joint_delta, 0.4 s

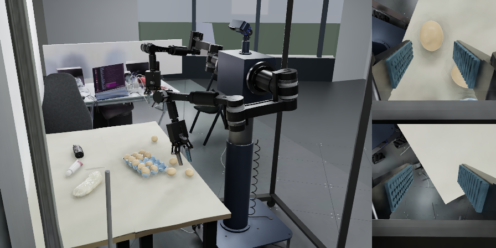R joints 9 9 -98 92 99 -43, 379 -496 203, 0 -1 -100, 87 -50 0, 56. L joints 8 97 -44 101 -104 16, 395 153 75, -14 31 -94, 92 38 -1, 50. Camera 941 1678 867, -32 -88 -34, -94 34 0

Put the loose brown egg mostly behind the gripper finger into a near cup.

R501495497500499499502 L505486478506484470502
